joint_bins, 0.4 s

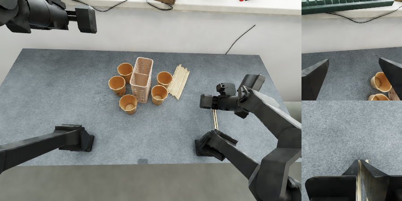R joints -28 64 25 -29 -9 -22, 207 -327 28, 40 -2 -92, -7 -100 -1, 2. L joints 0 71 74 -44 1 0, 354 247 286, 75 -2 -66, -2 -100 1, 86. Camera -27 -2 546, 41 -3 -91, 4 -100 5

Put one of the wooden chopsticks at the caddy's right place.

128 135 121 142 128 128 0 128 128 128 128 128 128 255
